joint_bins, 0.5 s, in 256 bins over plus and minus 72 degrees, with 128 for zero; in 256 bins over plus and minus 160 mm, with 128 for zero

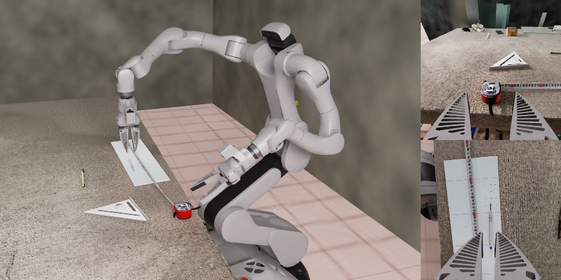R joints 37 -46 -124 -86 35 -43 62, 411 -287 88, -1 1 -100, 98 -21 -1, 27. L joints 97 8 -9 -148 -5 63 -14, 356 234 76, 84 -14 -53, -16 -99 1, 95. Base. Camera 1060 1498 812, -48 -81 -34, -86 51 0

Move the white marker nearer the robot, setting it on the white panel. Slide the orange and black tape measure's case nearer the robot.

129 128 128 128 128 128 129 60 128 128 128 128 128 128 128 207 128 128 128
